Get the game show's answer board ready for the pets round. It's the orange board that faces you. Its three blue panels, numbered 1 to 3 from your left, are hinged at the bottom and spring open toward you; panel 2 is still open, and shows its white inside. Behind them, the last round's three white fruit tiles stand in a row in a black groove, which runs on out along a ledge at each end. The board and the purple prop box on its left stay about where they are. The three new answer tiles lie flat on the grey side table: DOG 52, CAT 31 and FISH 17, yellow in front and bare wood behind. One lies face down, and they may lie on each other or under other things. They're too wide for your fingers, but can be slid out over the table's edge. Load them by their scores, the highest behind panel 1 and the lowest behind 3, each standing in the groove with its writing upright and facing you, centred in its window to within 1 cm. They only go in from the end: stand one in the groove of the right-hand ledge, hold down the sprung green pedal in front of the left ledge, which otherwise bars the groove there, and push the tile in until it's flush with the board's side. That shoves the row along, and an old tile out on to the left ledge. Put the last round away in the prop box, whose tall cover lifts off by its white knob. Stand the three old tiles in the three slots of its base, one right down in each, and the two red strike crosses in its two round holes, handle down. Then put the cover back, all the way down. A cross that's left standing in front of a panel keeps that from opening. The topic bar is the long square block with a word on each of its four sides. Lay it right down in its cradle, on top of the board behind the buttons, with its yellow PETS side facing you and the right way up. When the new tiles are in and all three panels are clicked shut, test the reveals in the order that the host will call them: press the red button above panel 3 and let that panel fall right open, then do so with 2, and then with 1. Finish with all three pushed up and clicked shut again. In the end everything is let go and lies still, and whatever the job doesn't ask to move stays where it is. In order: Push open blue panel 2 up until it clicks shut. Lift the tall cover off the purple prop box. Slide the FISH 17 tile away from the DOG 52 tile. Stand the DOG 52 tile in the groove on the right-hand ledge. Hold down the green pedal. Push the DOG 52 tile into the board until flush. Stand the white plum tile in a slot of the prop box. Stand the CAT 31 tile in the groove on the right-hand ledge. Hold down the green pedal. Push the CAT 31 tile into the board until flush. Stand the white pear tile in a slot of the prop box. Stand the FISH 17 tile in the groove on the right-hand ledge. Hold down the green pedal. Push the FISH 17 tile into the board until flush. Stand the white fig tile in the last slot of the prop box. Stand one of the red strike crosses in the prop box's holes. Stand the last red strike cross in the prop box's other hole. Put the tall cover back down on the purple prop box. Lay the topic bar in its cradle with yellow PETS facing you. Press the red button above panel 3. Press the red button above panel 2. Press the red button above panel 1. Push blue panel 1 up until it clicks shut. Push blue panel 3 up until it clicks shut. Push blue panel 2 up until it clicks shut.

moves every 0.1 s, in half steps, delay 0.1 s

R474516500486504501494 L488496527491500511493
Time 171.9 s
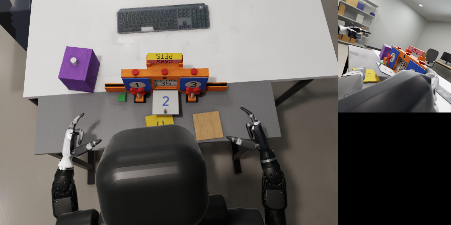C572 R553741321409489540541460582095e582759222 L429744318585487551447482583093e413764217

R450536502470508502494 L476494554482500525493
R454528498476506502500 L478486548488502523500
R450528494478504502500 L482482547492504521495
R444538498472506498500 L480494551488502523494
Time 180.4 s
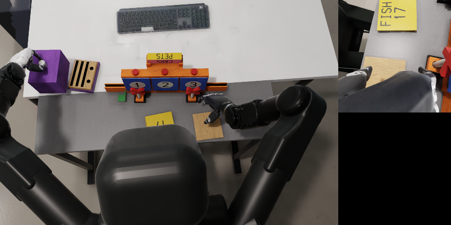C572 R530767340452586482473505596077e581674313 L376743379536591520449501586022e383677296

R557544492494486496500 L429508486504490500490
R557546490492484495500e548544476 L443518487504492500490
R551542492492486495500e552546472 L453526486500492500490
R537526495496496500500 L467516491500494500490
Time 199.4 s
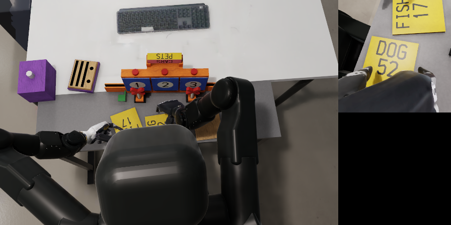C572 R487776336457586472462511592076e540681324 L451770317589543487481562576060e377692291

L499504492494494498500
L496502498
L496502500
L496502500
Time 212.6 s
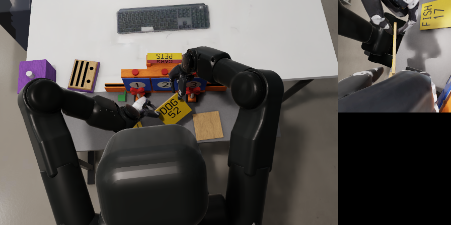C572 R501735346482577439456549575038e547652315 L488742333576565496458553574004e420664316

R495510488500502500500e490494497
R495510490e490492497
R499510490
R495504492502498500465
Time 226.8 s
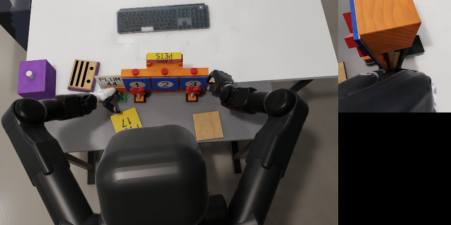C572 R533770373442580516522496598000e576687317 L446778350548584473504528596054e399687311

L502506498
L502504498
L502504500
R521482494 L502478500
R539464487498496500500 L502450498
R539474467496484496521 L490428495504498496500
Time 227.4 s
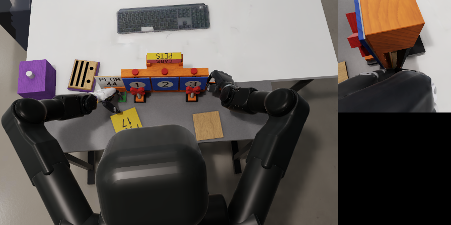C572 R533768371441579513519498598000e577685316 L447776349548583472505529596054e398685310

R536492457497478492521 L476416498508496495500
R524506456494482494514 L472432500508494497500
R517512457494482496524 L467434509510494495493
R516514453494478494523 L463430515513494493493
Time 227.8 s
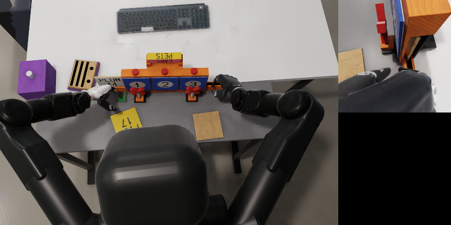C572 R537767364443582505507499600018e582680313 L444765349551583476504525597054e394677306

R516514455494480494513 L463434517513494493500
R519516457494480494524 L462438523513496491490
R516516455494478494523 L461440531513496489491
R517516459494480494514 L461446535513494491500
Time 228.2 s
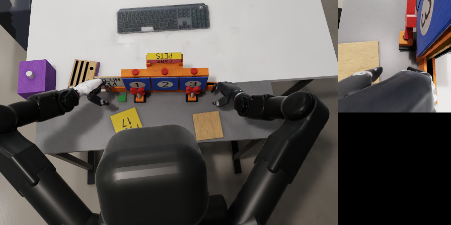C572 R539770354446584492488502599051e585680311 L438753352556581484503517598043e388672300

R517518459494480494518e527512482 L458454545513494491494
R517518461494478494517e530514480 L460462549513494491494
R519522461492484493510 L458470549515494491500
R516518473494492496500 L472486524508496495500e483516487
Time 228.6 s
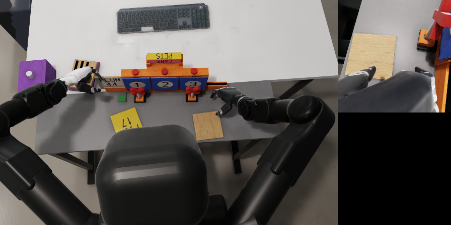C572 R540772348451585483475505597066e588680309 L432746361561579492501509600037e385671297

R512514477496492496500 L476504518504496496500
R512514475496490496500 L478512520504496496500
R512514475496490496500e519512487 L478516520504496496500
R512512481496492498500e519514487 L487514515
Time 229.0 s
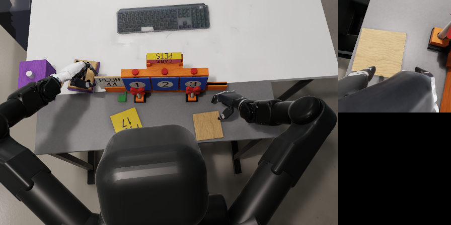C572 R541773344454586478468507594066e589681308 L427746366563578498499504600037e384675297

R511512485496496498500 L491510511502500496500
R511512487 L493508511e492526497
R509510487498496498500 L491510509502500498500e490526495
R509510487498494496500 L489510509
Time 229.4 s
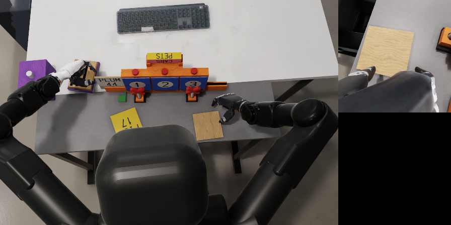C572 R542775342456586475464508593066e591682307 L426747368564577499500502600037e384679297

R509510487496494496500 L487510509502496498500
R509508489e511508493 L494504506
R506506494e511508493
R508504499
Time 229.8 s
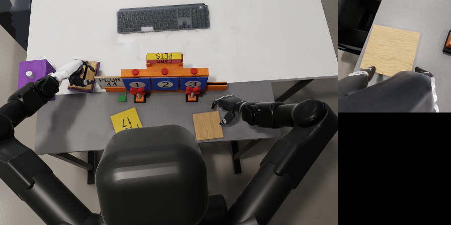C572 R542775340458586473461510591066e592682307 L424749369565576500498502600037e383682297

R510506497 L500496502
R508506497 L500496502
R508506497
R506504498
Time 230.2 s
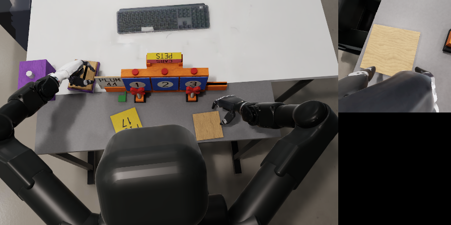C572 R543776340458586473461510592066e592683306 L424749370565576500498501600037e383682297

R504502500
hold
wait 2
L510512501500500500495
L522524500500500500495
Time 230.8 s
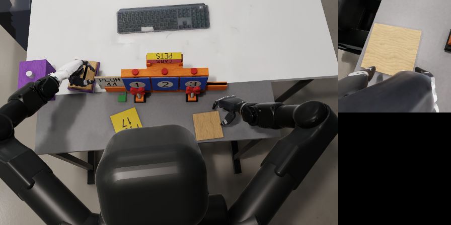C572 R543776339458586472461511592067e592683306 L424749370565576501497500600035e383683298

L530536496498500500494
L531540494
L521528494498500500472e502524504
L511516493498500500474e496516498
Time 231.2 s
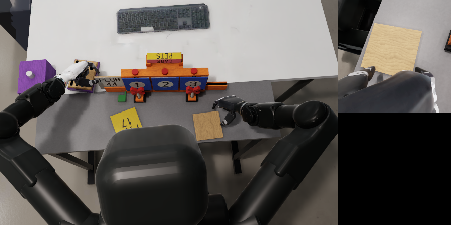C572 R543776339458586472461511592067e592683306 L429754370565576502497500600018e385685299

L500508494
L498506496
L500506496
L500506496
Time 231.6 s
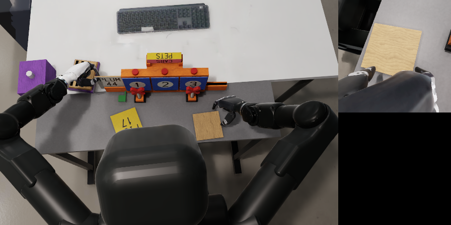C572 R543776339458586472461511592067e592683306 L429754370566575503497499600004e384686299

L490490495
L482472497
L482446497
L486424501
L494442504
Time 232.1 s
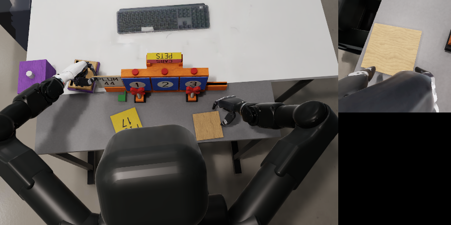C572 R543776339458586472461511592067e592683306 L427748369565576501497502600004e383683297

L498468506e493490489
L500488502e494502494
L500496500
hold
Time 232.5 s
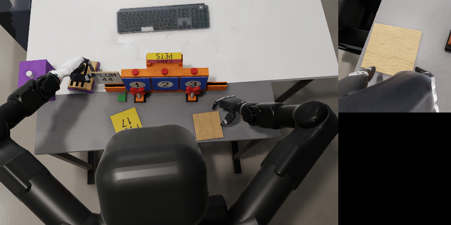C572 R543776339458586472461511592067e592683306 L427744370566576502497500600004e382680296

hold
L498496500
L498496500
L498498502
hold
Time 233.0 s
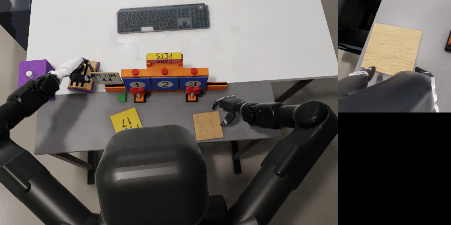C572 R543776339458586472461511592067e592683306 L427744370566576502497501600004e381680295

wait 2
L492500503500486500500
L479500506500470500500
L475498508500460498500
L473496508500460498500
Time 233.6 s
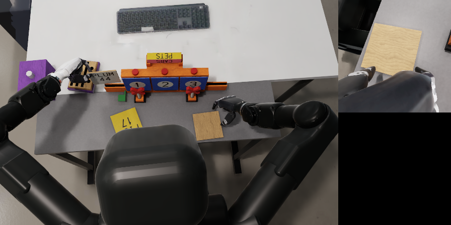C572 R543776339458586472461511592067e592683306 L423745371564576512479501598004e381680294

L477496508500462498500
L477496508500462498500
L477496508500462498500
L475498508500462498500e513482511
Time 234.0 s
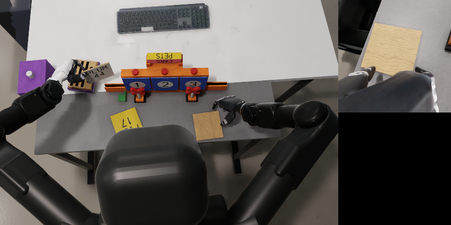C572 R543776339458586472461511592067e592683306 L419745373560575527457501590004e380679294

L475500508500462498500e519480518
L479498510500464502500
L485498511500464502500
L485500511500464500500
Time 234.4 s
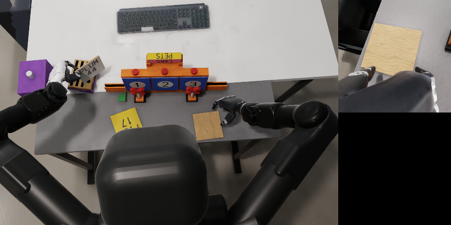C572 R543776339458586472461511592067e592683306 L412745375548575545430502572004e383677296

L485500511500464498500e530488526
L483502509498464498500e536482531
L483496513500464502500
L481492517502464502500
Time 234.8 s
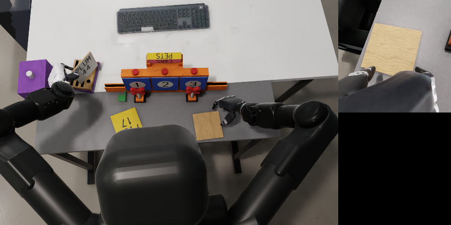C572 R543776339458586472461511592067e592683306 L408745376536575555414504551004e388676301

L481496517502462500500
L481498515500462500500e543490534
L483500515500462500500e555480538
L480494519502464504500
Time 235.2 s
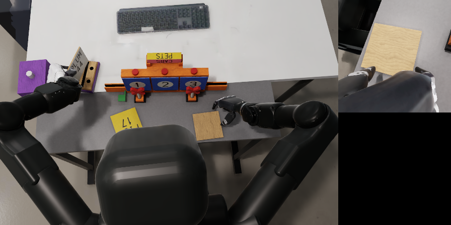C572 R543776339458586472461511592067e592683306 L404746378523575562404506528004e393676305

L485498517504476504500
L489504511504490504500
L488512503500492502500e527492514
L486514499500492502500e531488514
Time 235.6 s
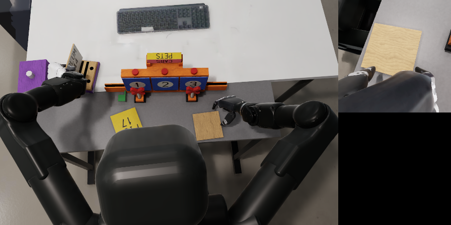C572 R543776339458586472461511592067e592683306 L400747380512575565401505513004e401673310

L494508502
L496502506
L492506501
L490510499e512496505
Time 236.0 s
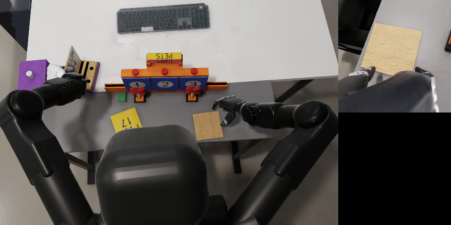C572 R543776339458586472461511592067e592683306 L399748380511575565401504512004e403673311

L492506499e514494505
L496502500
L502494504
L504496502
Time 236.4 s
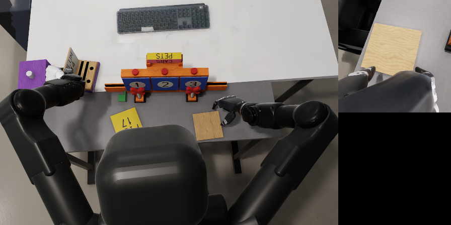C572 R543776339458586472461511592067e592683306 L398750380511575565401504512004e405673312

hold
hold
hold
hold
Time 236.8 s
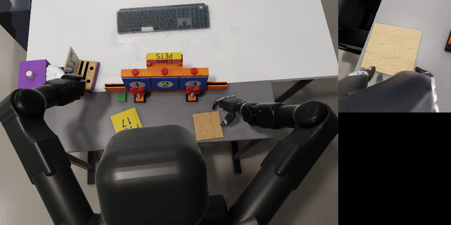C572 R543776339458586472461511592067e592683306 L398750380511575566401504512004e405672312

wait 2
L496500502498500498500
L492500501
L490502499
L488508497
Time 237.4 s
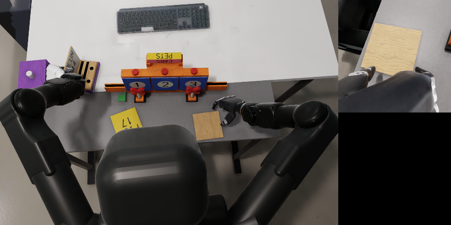C572 R543776339458586472461511592067e592683306 L398750381512575565401505512004e405672312

L484510495
L484512495
L486508497
L490506497
